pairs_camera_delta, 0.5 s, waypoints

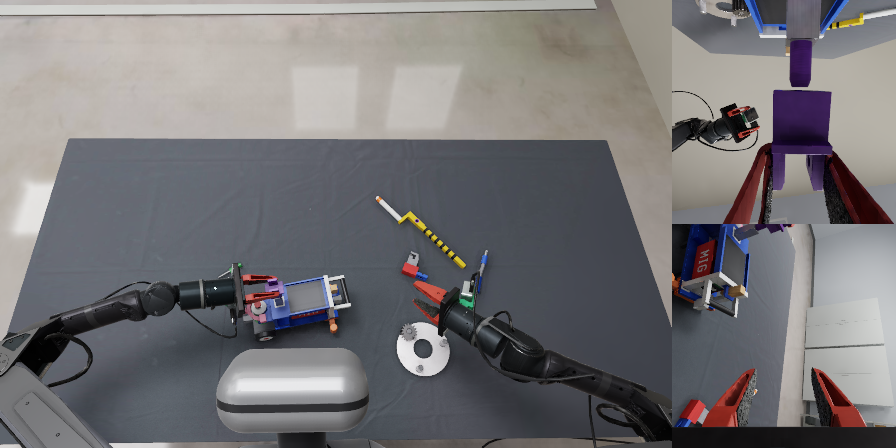R 171 150 955, -70 -41 58, -9 -76 -65, 50. L -139 137 998, 94 -7 32, -21 -88 43, 28. Camera 1208, 2 -45 -89

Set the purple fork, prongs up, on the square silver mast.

R: position x=+0 y=+0 z=+0 rotation rx=+0.0 ry=+0.1 rz=-0.1 grip=+1 | L: position x=+0 y=+3 z=+5 rotation rx=+0.1 ry=+0.0 rz=+0.1 grip=-28
